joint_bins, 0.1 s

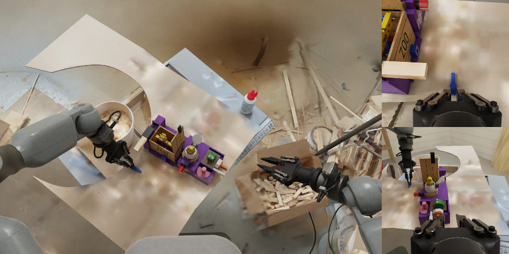R joints 25 -20 -64 116 64 -16 -49, 393 -288 185, 48 69 -54, 82 -58 0, 25. L joints 133 53 -71 -82 -45 -14 58, 450 158 14, -25 -41 -88, -87 50 1, 12. Camera 70 -43 1113, 44 -2 -90, -3 -100 1

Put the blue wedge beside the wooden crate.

128 128 128 128 128 128 128 70 127 128 128 128 128 128 127 0
